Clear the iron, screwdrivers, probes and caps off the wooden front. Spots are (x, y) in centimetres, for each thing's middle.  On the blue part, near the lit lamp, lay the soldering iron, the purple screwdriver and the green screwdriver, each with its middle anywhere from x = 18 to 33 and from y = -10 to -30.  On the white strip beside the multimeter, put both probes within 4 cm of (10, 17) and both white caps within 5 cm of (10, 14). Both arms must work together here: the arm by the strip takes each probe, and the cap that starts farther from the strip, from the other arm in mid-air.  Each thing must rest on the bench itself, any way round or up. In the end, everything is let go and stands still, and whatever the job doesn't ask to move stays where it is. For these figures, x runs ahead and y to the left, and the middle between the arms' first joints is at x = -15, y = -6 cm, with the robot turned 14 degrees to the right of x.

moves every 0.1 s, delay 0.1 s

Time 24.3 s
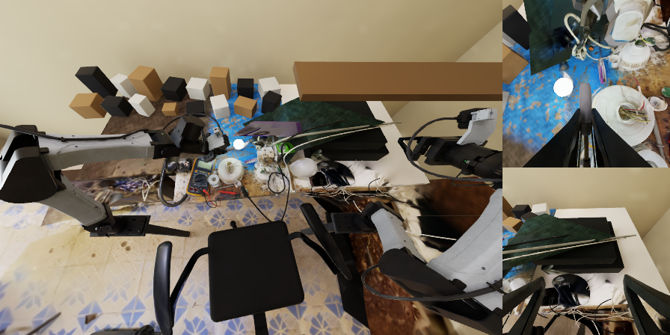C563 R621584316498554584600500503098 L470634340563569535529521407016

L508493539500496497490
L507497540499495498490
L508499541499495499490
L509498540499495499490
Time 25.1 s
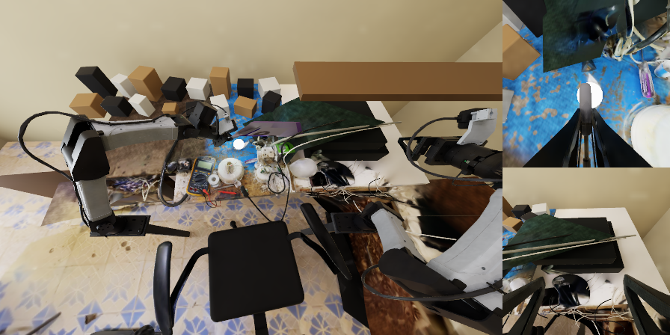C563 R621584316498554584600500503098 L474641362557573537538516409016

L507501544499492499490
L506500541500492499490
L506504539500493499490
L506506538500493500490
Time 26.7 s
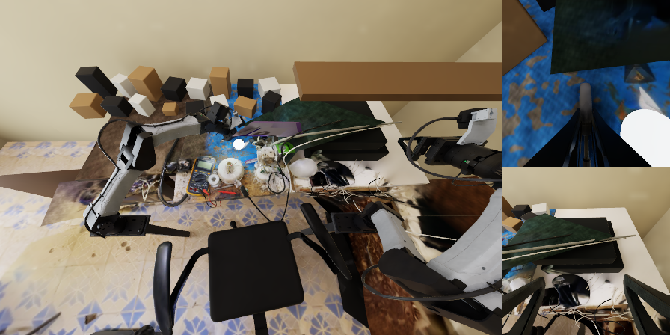C563 R621584316498554584600500503098 L479660383552576539547513413016

L497498506
L497498506
L497497506
L497498506
L497498506
L497498506
L497498506
L497498506
L497498506
L498497504
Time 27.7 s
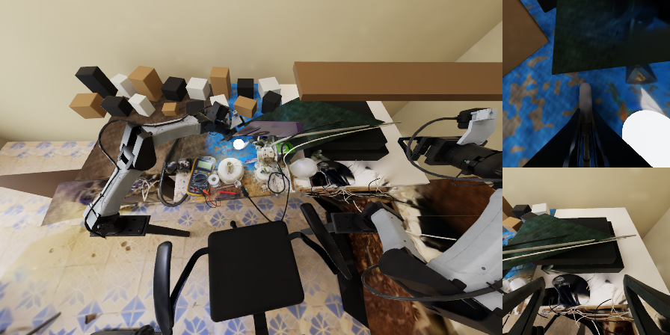C563 R621584316498554584600500503098 L479660384552576540548513413016

L499498502
L501498501
L501498501
L501498501
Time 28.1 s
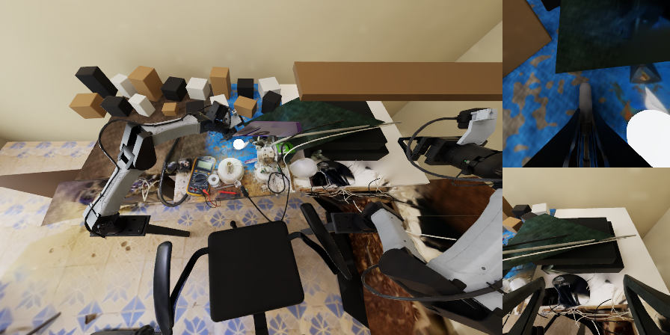C563 R621584316498554584600500503098 L478660385552576540548513413016

L501498500
L501498500
L501498500
L501498500
L501498500
L501498500
L501498500
L501498500501500500514
L501498500501500500514
L501498500501501500511
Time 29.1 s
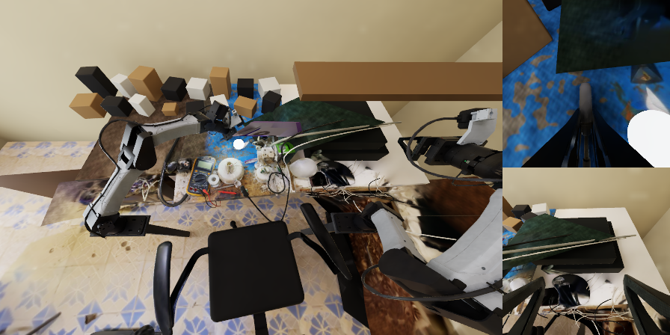C563 R621584316498554584600500503098 L478660385551576540548513414027

L501498499
L501498499
L502498499
L501483498502501499500
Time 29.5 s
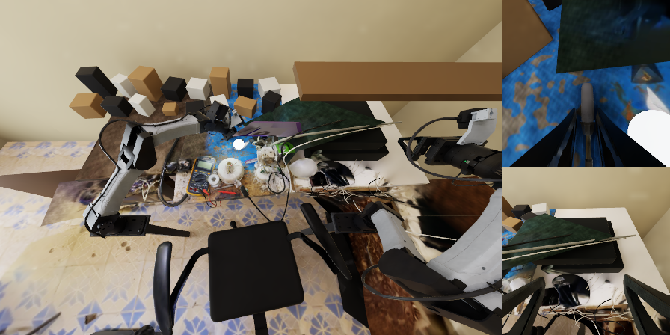C563 R621584316498554584600500503098 L478660385551576540548513414027

L501467497504501498500
L498461494504501499500
L495454491503501499500
L500447480500503498500
L507445471498504496500
L517445462494505494500
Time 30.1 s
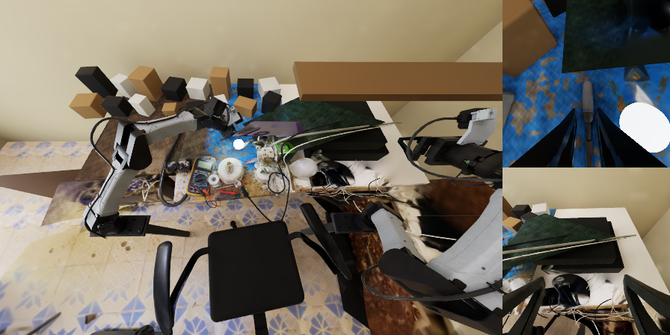C563 R621584316498554584600500503098 L476652383550577540549513414027

L526447455490506493500
L533463451487506493500
L537473453487505491500
L532490455486504493500
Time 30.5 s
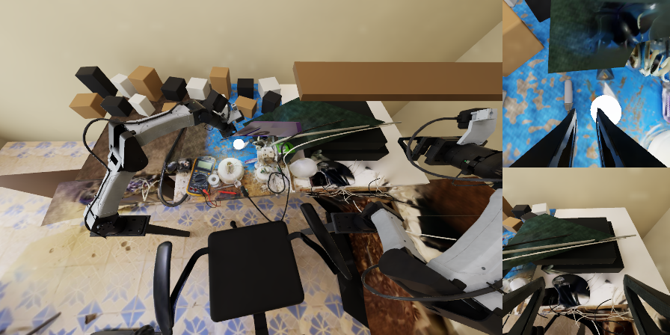C563 R621584316498554584600500503098 L480644372551581529546503411027

L528498453484503495500
L529499452483503495500
L528501456484504495500
L527508455483504496500
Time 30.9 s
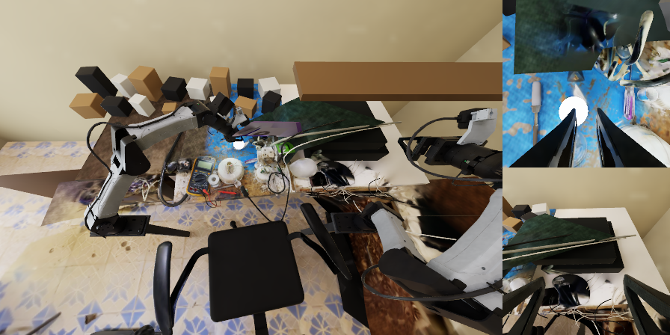C563 R621584316498554584600500503098 L487643360554582516544489411027

L524512457484503496500
L522513459485503497500
L517509468488503497500
L513512470490503498500
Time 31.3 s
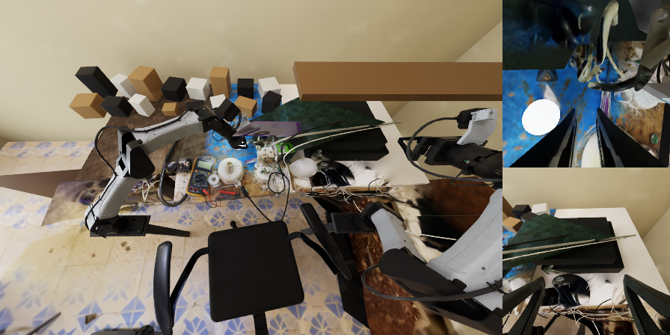C563 R621584316498554584600500503098 L493645350557582504542475413027

L510512472491503499500
L509512472491503500500
L509511471492503500500
L508512473493503500500
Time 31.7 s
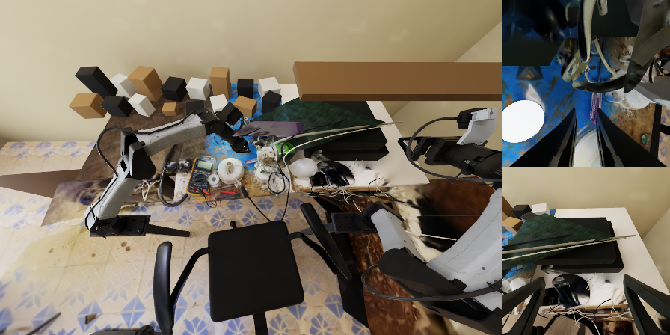C563 R621584316498554584600500503098 L495647347557582500542471414027

L506512476494503500500
L503509483495502500500
L501507487496502499500
L500507490496501499500
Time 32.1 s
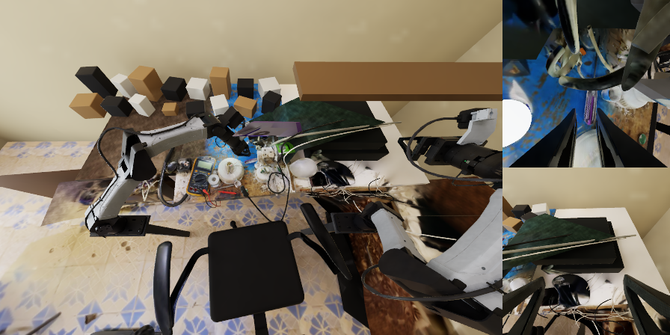C563 R621584316498554584600500503098 L495650344557582497542468415027

L498507491496501500500
L499503491497501499500
L501502490497501499500
L501501489497502499500
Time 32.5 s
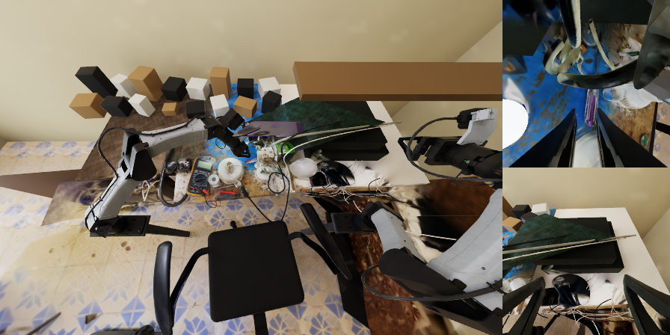C563 R621584316498554584600500503098 L495652343556582496542468415027

L501498490497502499500
L502498490498502499500
L502498490498502499500
L501498491
L501498491
L502498491
L502498490
L502498491
L501498491
L501498491
L503504486496502499500
L505508483495502498500
L504511482494502498500
L502512483495502499500
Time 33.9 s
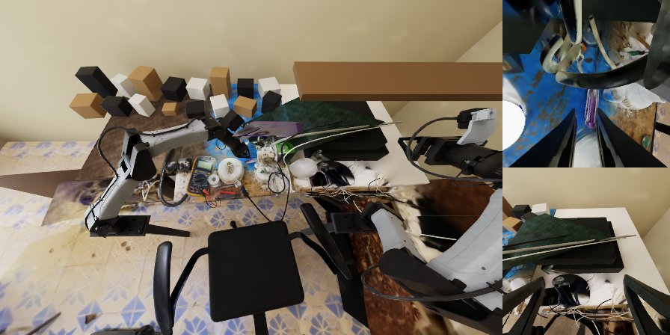C563 R621584316498554584600500503098 L495653343557582496542466416027

L503510484496502499500
L504509485497502499500
L504508484497502499500
L504504487
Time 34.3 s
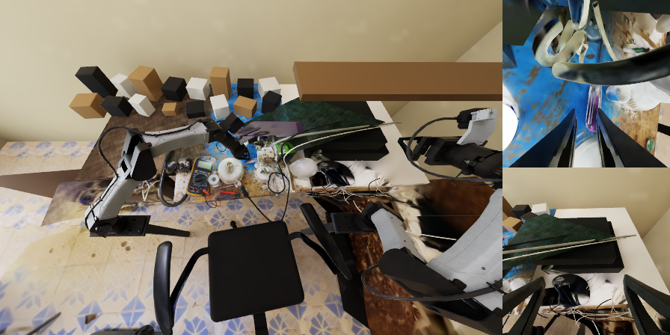C563 R621584316498554584600500503098 L495656343558582495542465416027

L504499491499502499500
L505498491
L505498491
L504498491
L504498491
L504498490
L504498490
L504498490
L505498490
L504498490
L504498491
L504498491
L504498490
L504498491
L508492487499503498500
L512485483499505497500
L511490483498504498500
